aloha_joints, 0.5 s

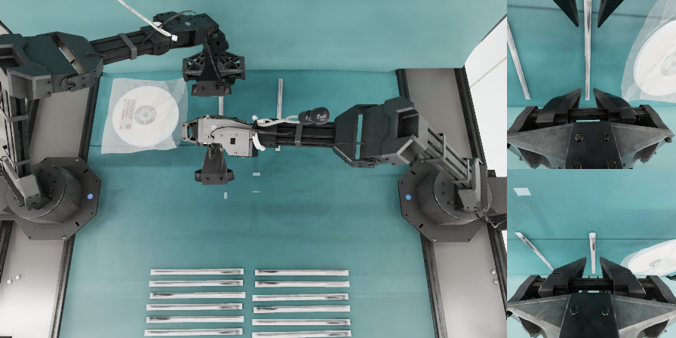R joints -10 48 -31 -24 70 -94, 175 78 44, 39 1 -92, -3 100 0, 26. L joints 40 35 -11 -5 69 130, 299 82 44, -10 0 -100, -4 100 0, 25. Camera -156 -16 796, 29 1 -96, 1 -100 -1
[0.692, 0.608, -0.183, -0.085, 1.205, 2.260, 0.41, -0.171, 0.833, -0.540, -0.425, 1.225, -1.633, 0.42]

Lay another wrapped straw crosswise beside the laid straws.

[0.693, 0.638, -0.164, -0.089, 1.152, 2.269, 0.42, -0.171, 0.861, -0.518, -0.432, 1.176, -1.614, 0.43]
